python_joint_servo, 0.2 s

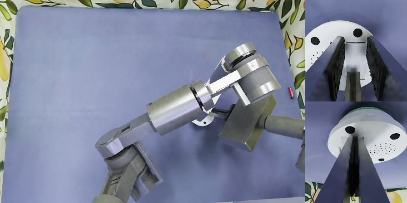R joints 116 -109 46 100 6 -94 0, 437 -4 51, 39 46 -80, -78 63 -1, 0. L joints -133 -108 151 -76 -34 109 -122, 465 25 49, -4 -4 -100, 78 -63 -1, 20. Camera 293 271 757, 26 -13 -96, -11 -99 10
right.servo_j([2.028, -1.903, 0.802, 1.744, 0.113, -1.640, 0.004])
right.gripper.move(0.000)
left.servo_j([-2.314, -1.892, 2.634, -1.335, -0.597, 1.904, -2.135])
left.gripper.move(0.020)

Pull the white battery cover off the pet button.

right.servo_j([2.043, -1.914, 0.802, 1.729, 0.117, -1.670, 0.010])
left.servo_j([-2.313, -1.891, 2.633, -1.336, -0.597, 1.904, -2.136])
left.gripper.move(0.013)
